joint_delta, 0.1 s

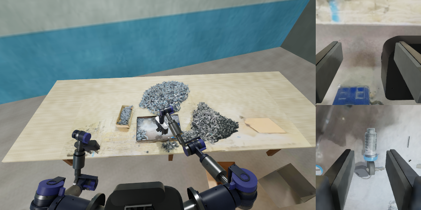R joints 157 -95 -90 -33 -1 99 -102, 618 -114 50, 1 0 -100, 85 53 0, 29. L joints 58 83 -92 -109 -12 139 -20, 423 460 124, 3 -2 -100, 0 -100 2, 49. Camera -100 -60 1252, 67 -2 -75, -6 -100 -2

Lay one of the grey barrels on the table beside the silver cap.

R494499498492503500499499 L500500500500500500500499
